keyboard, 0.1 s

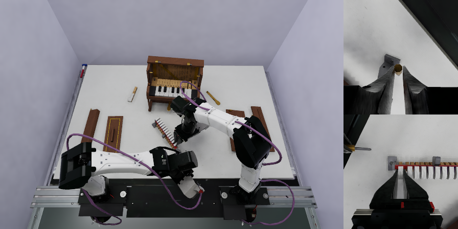R 41 881 375, -12 99 -9, -56 1 83, 9. L 50 880 258, 42 90 10, -68 38 -62, 11. Camera 971, 1 86 51, 100 -1 0

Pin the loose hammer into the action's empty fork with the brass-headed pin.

R> x9 L> d6 f6 w4 i1 j4 x11
